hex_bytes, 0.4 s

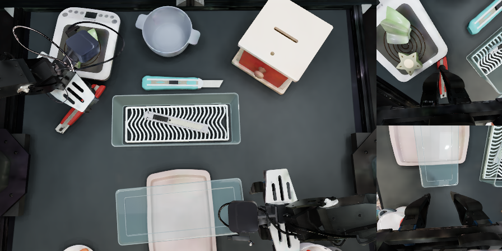R 139 637 -71, -30 95 -3, -9 1 100, 53. L -248 664 193, 16 96 21, 78 1 -63, 0. Camera 697, -1 99 16, 100 1 0

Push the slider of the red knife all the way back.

80080080080080080000180B7E47D980281A805FFF
